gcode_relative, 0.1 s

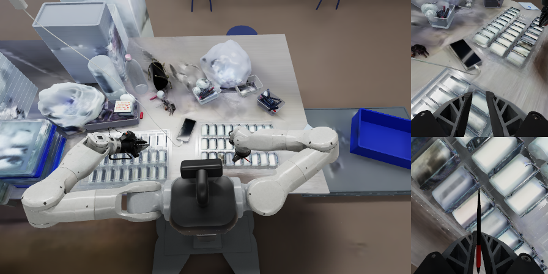R 292 -216 95, 6 -11 -99, 72 -68 12, 5. L 333 288 204, 34 -64 -69, -84 -54 8, 18. Camera -164 -14 1232, 46 0 -89, -3 -100 -2

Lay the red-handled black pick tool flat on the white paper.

T1 G91 G1 X5.9 Y-25.8 Z-1.8 A-0.3 B0.2 C-2.3 S0.0
T2 G91 G1 X0.0 Y0.0 Z0.0 A0.0 B0.0 C0.0 S18.8
